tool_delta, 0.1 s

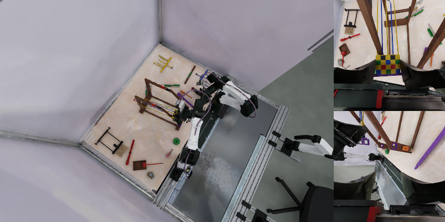R 268 1143 400, -78 34 -53, 6 87 48, 79. L 71 1078 288, -77 56 30, 45 15 88, 72. Camera 1298, 1 96 28, 100 -1 0

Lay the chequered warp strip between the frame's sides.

R500500500500500500501 L516486502507506506459
